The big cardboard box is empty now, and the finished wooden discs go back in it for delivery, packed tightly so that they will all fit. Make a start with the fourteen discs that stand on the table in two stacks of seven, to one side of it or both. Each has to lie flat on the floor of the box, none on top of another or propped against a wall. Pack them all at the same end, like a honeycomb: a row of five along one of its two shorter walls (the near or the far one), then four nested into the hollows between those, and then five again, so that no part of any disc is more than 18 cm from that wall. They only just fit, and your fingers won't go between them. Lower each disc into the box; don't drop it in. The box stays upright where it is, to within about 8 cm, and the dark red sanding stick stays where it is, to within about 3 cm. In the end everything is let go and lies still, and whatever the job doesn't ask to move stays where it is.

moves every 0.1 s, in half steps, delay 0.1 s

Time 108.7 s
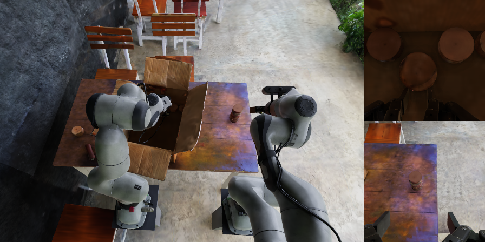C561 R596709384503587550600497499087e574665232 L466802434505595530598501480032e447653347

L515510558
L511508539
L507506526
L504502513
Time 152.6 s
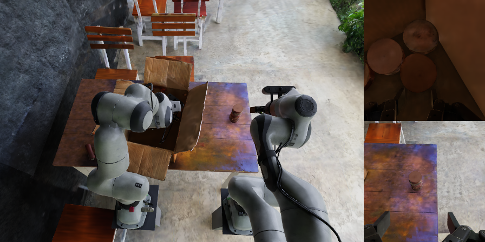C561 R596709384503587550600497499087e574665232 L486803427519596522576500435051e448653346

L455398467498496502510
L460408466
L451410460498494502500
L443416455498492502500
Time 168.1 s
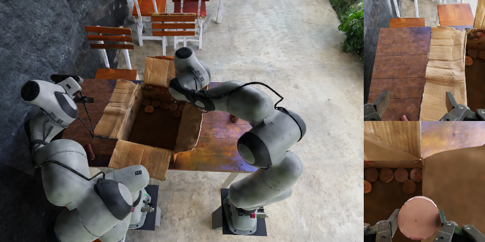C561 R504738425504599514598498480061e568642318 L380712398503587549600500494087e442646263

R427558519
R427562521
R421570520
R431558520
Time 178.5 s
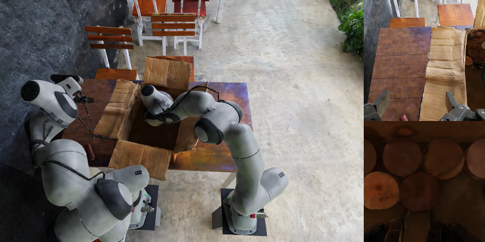C561 R458803431503599516598500481047e538680352 L380712398503587549600500494087e443646263

R520386461494504499520
R550352463494506499507
R573336459493506497500
R569380458492504499500
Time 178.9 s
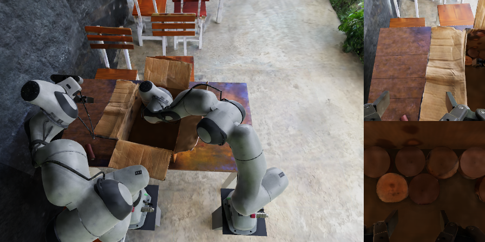C561 R459786431502598518598501481067e541672348 L380712398503587549600500494087e443646263

R580392454492504499500
R586398453492504499500
R599388452492504499505
R607374453494504499505
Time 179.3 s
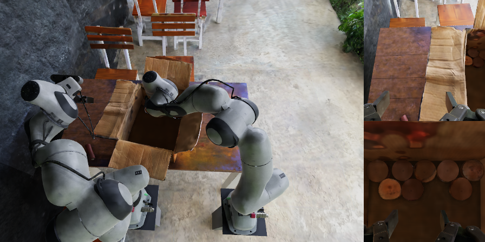C561 R467772431503598518598501480068e548661342 L380712398503587549600500494087e443646263

R617370451494506499507
R622372448496506499500
R626380447496506499505
R628388445496506499500
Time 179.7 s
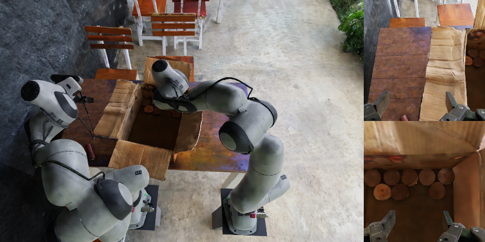C561 R482752430504598519597500478075e557650332 L380712398503587549600500494087e443646263

R634398446494504499505
R638404449494504501500
R642412451496504501505
R645418454
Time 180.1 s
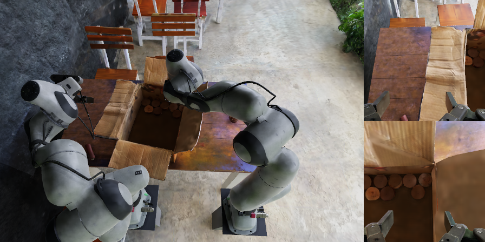C561 R502733428505598520597500476080e567642317 L380712398503587549600500494087e443646263

R633436454496502501505
R616452455494502501500
R602466456493502503500
R573480459493502503500
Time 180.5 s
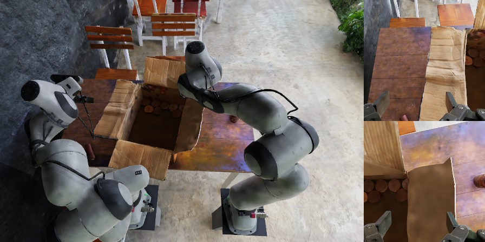C561 R521723426506598521597499476085e572638307 L380712398503587549600500494087e443646263

R574488463493500503500
R580492464493500503500
R590492464493500505500
R576494465493500505500
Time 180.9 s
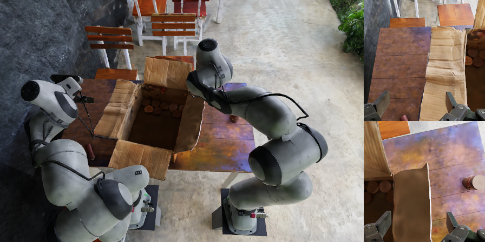C561 R533720426506598520597499476085e575637302 L380712398503587549600500494087e443646263

R576500465493500505500
R578510466493500505500
R586518467493498505500
R569516468493500505500
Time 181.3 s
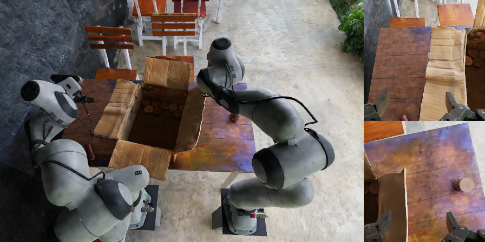C561 R546721425507598519597498477085e577637299 L380712398503587549600500494087e443646263

R566526474495500507500
R561538477497498507500
R567548480497498507500
R554542482497498507500
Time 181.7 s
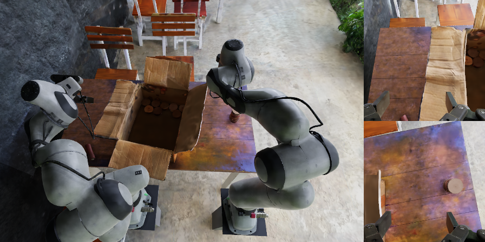C561 R557725425506598517598497478085e579637298 L380712398503587549600500494087e443646263

R550548483497498507500
R547556487499498508500
R551566491499498508500
R540560491499500506500
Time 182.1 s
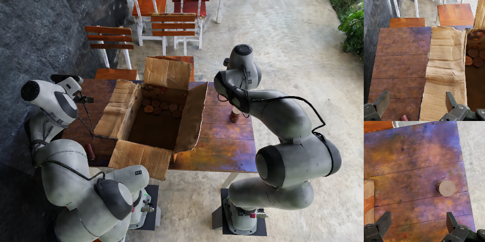C561 R566732425506599516598498480085e580637298 L380712398503587549600500494087e443646263

R538566495497500506500
R537572499497500506500
R540582502497500506500
R535570500497500506500
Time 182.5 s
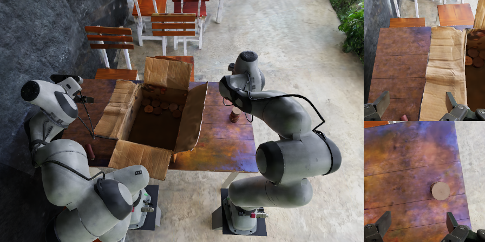C561 R572740425505599516598498481085e580637301 L380712398503587549600500494087e443646263

R533574500497500506500
R533576500497500506500
R535584500499500508500
R527572499499502508500
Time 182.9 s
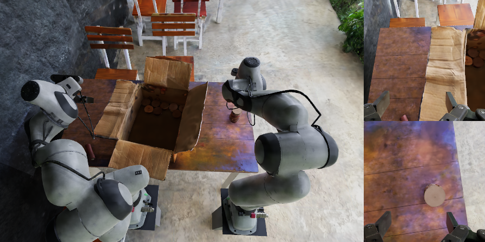C561 R579751427505599515598497482085e580638307 L380712398503587549600500494087e443646263

R527576499499502506500
R524580501499502506500
R524586501499502506500
R521574498497502506500
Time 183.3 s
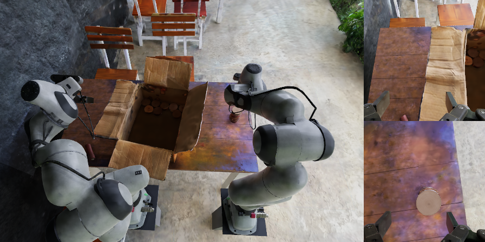C561 R584762428505599515598498483085e581639313 L380712398503587549600500494087e443646263

R517570497497504506500
R511560496499504506500
R507552497499502506500
R505546495
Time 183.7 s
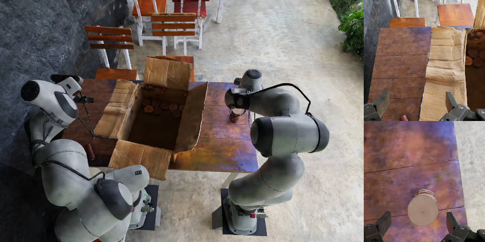C561 R587773429505599514598498483085e581641321 L380712398503587549600500494087e443646263

R505538493
R503532493501504504500
R503526493501504504500
R501524492501504506500
